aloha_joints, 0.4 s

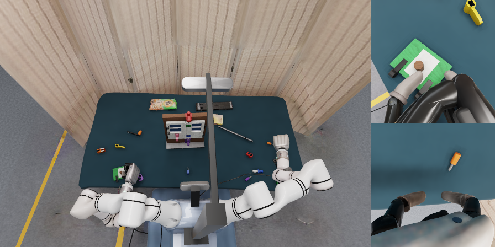R joints 22 -63 9 -94 -43 62 -53, 383 -529 107, 13 -39 -91, 99 0 14, 25, tips 14 95 118, 4 121 150, -8 78 94, -25 82 77, -43 76 77. L joints -10 -89 16 -86 83 91 99, 273 389 61, 37 50 -78, 81 -59 0, 31, tips 19 94 118, 44 121 142, 34 75 79, 51 74 70, 61 80 51. Camera -129 49 1255, 51 -2 -86, -2 -100 0
[-0.178, -1.547, 0.277, -1.503, 1.443, 1.597, 1.733, 0.31, 0.019, 0.094, 0.118, 0.044, 0.121, 0.142, 0.034, 0.075, 0.079, 0.051, 0.074, 0.070, 0.061, 0.080, 0.051, 0.393, -1.096, 0.152, -1.637, -0.758, 1.074, -0.917, 0.24, 0.014, 0.095, 0.118, 0.004, 0.121, 0.150, -0.008, 0.078, 0.094, -0.025, 0.082, 0.077, -0.043, 0.076, 0.077]

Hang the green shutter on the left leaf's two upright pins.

[-0.134, -1.588, 0.258, -1.455, 1.418, 1.619, 1.739, 0.29, 0.019, 0.095, 0.117, 0.044, 0.121, 0.142, 0.034, 0.075, 0.079, 0.051, 0.074, 0.070, 0.061, 0.080, 0.051, 0.393, -1.096, 0.152, -1.637, -0.758, 1.074, -0.917, 0.24, 0.014, 0.095, 0.117, 0.004, 0.120, 0.150, -0.008, 0.078, 0.094, -0.025, 0.082, 0.077, -0.043, 0.076, 0.077]
